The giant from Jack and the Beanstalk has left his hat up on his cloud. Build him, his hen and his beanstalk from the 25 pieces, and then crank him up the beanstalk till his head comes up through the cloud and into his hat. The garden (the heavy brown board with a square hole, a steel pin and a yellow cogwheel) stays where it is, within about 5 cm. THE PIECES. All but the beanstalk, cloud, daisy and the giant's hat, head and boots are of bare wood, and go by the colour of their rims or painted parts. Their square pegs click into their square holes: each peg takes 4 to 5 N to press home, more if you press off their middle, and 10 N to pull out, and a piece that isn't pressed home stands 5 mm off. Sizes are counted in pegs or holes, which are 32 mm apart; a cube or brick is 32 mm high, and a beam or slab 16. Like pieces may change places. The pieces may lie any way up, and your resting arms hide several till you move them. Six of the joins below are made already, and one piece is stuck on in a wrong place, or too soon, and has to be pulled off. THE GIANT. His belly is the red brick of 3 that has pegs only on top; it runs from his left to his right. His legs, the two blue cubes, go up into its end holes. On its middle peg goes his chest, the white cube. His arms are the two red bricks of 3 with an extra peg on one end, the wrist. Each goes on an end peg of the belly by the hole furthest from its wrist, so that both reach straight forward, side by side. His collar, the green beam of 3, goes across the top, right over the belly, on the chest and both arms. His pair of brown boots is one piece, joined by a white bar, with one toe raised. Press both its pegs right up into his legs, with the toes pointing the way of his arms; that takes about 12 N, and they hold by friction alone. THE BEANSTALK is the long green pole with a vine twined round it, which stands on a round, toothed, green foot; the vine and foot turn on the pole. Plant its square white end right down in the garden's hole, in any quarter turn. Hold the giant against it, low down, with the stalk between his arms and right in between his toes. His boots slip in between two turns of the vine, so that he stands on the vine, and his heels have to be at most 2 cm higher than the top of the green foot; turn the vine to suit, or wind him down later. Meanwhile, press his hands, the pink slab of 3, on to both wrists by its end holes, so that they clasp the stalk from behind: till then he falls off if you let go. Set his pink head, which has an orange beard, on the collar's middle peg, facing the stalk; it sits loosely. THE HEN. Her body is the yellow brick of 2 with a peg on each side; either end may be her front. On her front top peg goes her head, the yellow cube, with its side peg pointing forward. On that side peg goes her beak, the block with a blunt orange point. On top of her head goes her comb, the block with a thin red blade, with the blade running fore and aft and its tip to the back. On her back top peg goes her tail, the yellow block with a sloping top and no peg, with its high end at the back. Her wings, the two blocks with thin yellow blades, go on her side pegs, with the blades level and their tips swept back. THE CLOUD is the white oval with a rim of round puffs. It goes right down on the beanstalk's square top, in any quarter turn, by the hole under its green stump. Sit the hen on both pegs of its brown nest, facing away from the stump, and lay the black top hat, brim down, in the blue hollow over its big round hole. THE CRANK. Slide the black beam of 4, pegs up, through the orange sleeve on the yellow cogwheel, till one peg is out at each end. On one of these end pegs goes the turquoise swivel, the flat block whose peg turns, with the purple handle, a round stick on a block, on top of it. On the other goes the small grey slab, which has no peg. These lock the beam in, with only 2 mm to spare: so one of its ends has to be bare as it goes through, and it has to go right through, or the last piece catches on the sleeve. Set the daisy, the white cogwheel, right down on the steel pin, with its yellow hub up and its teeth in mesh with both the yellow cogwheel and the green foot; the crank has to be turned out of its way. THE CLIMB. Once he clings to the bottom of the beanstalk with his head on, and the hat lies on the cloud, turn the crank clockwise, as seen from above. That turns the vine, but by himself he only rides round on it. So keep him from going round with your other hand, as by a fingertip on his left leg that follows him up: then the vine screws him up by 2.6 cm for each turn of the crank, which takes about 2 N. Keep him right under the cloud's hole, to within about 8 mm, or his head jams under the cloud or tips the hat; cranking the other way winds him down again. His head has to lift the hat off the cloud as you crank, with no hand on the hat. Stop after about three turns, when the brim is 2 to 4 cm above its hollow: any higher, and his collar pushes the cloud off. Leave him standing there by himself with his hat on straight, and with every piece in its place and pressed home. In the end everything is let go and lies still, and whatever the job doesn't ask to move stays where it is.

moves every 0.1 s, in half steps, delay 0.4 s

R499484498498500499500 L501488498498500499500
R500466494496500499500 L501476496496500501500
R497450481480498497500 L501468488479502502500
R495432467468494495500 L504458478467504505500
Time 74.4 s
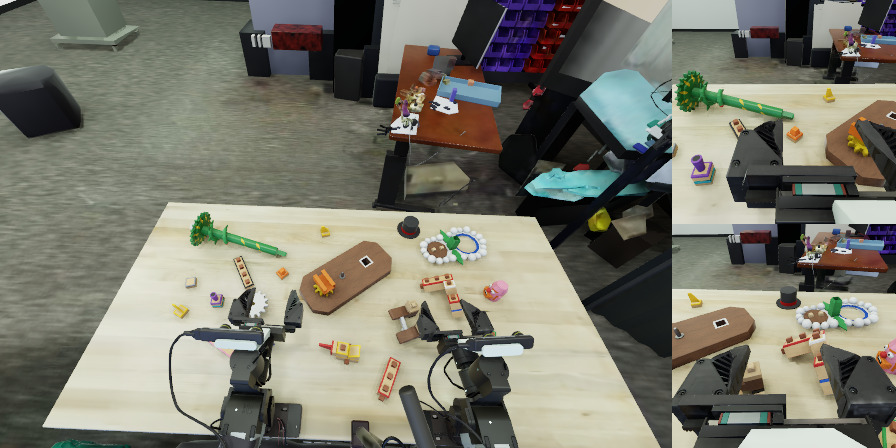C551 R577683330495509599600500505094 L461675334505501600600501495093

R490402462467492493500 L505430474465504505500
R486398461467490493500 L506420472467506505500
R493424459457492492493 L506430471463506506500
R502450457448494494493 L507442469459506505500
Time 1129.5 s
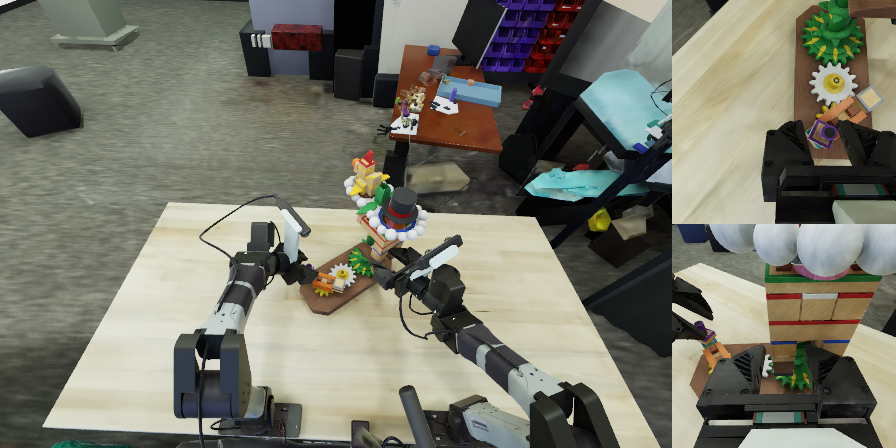C551 R535668358446519582583500555052 L485686359556570544559503419043

R525532449490494497500 L466464466499498502500
R516526457494494498500 L471464469501498502500
R500538469490492497500 L486476469
R492552477487492496500 L492488469
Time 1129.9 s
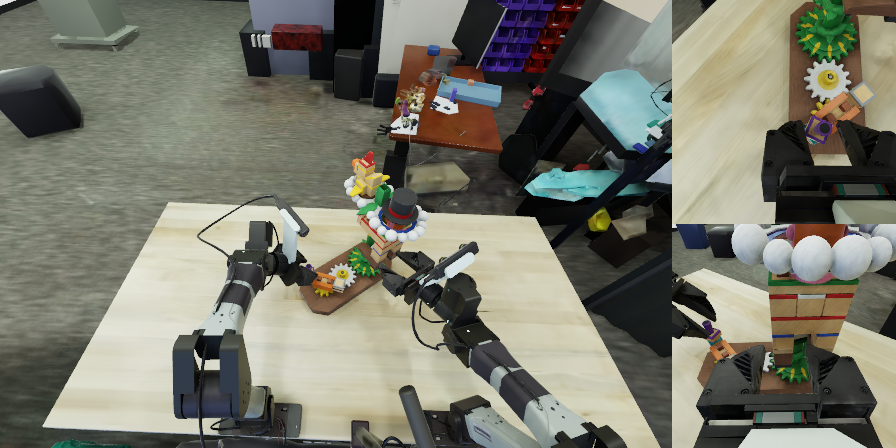C551 R539664352446517582584500555052 L484685357557571541558500419043

R488558482485492496500 L494496469494502500500
R488556482485492496500 L494498469494502500500
R490552485487492496500 L495496472494502500500
R492550485487492496500 L495496472494500498500
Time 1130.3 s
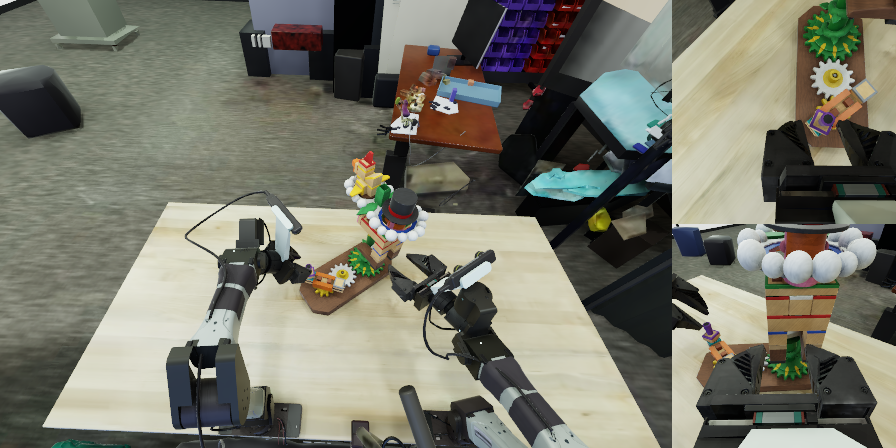C551 R544660348448513584585498553052 L481680357556570545560504420043

R492550485487492496500 L495496472494500498500
R490548485487492496500 L495496472494500498500
R488548484487492496500 L495496472494500498500
R490546485488492497500 L495498472494500500500
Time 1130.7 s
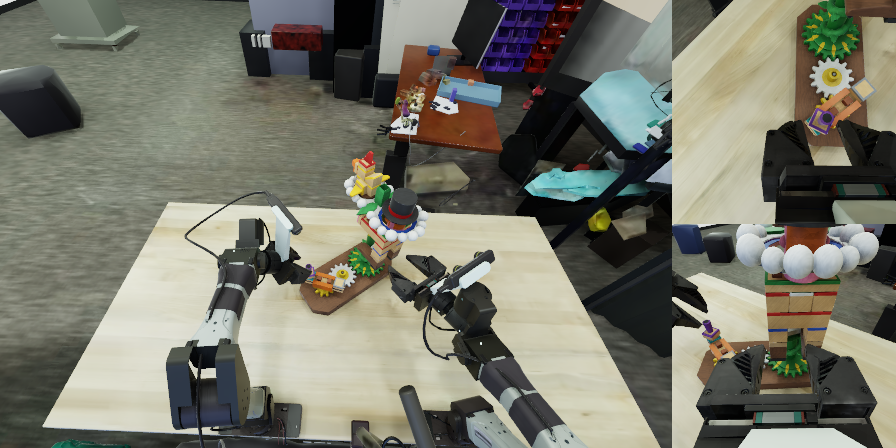C551 R544661348448514584585498553052 L481680357556570544559504420043

R490544485488492497500 L495498474494500500500
R491544487488492497500 L495498474494500500500
R489544487488492497500 L493496473494500500500
R490544485488492497500 L495498474494500500500
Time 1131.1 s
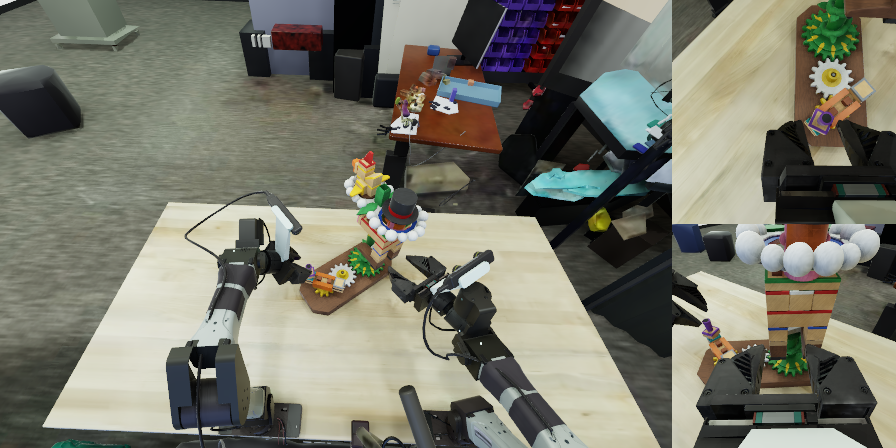C551 R544662348448515584585499553052 L481680357556570544559503419043

R488544484488492497500 L495498474494500500500
R489544487488492497500 L493498473494500500500
R491544487488492497500 L493498473494500500500
R491544487488492497500 L495498474494500500500
R489544487488492497500 L495498474494500500500
R488544484488492497500 L495498474494500500500
R490544485488492497500 L495498474494500500500
R489544487488492497500 L493498473494500500500
R491544487488492499500 L494496476
R489544487488492499500 L497498481
R489544487488492499500 L498500485
R488544484488492497500 L499500487
R487544486488492497500 L499500487
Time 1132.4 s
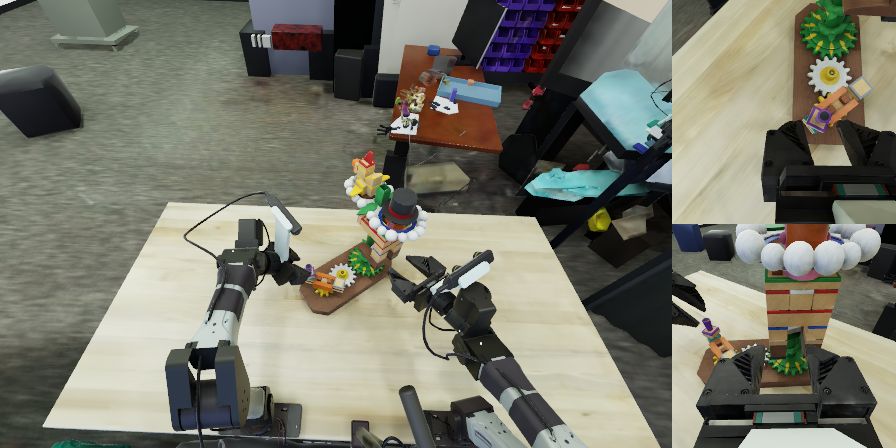C551 R544662348448515584585498553052 L480680356556571543559502420043

R489544487488492499500 L499500487
R491544487488492499500 L499500489
R491544487488492499500 L499500489
R488544484488492497500 L499500489
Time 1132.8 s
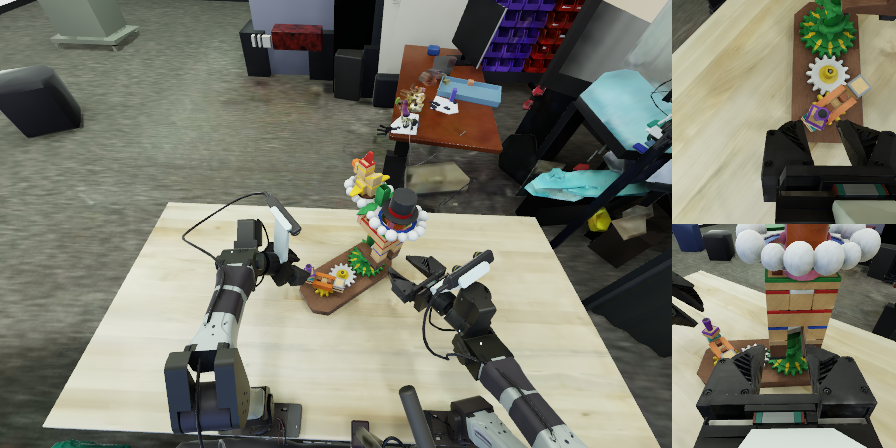C551 R544662348448515584585498553052 L480680355556571543559502419043

R488544484488492497500 L499500489
R489544487488492499500 L499500489
R491544487488492499500 L499500489
R491542487488492499500 L500500492
R487544486488492497500 L500500494
R488542484490492497500 L501502496
R487542486488492499500 L501504496
R491544487488492499500 L501504498
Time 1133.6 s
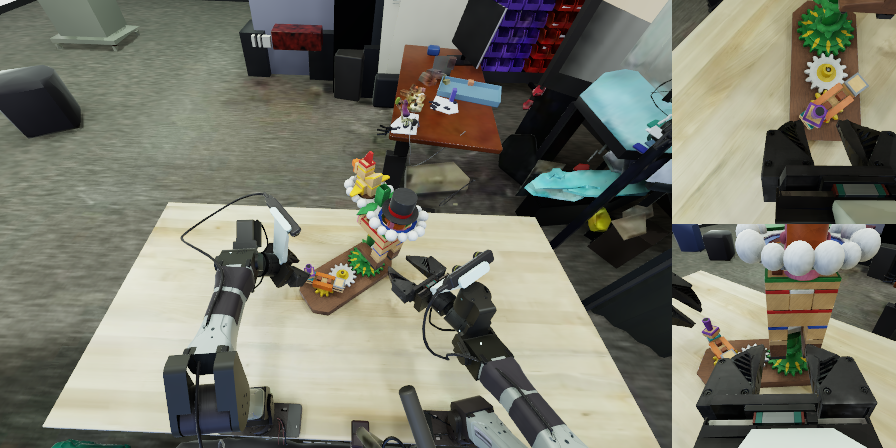C551 R544662348448515584585498553052 L480679354556571542559502419043

done
